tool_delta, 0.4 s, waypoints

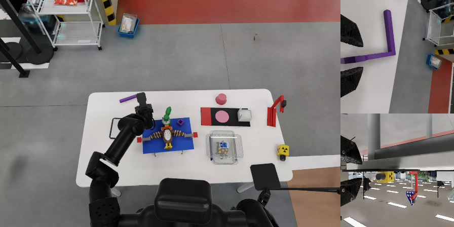R 526 1277 191, 52 0 85, 1 -100 0, 26. L -159 1217 670, -18 70 69, 97 0 25, 39. Camera 1280, 0 89 45, 100 -1 0

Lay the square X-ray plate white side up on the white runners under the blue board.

R494499510500498500499 L500500500500500500499
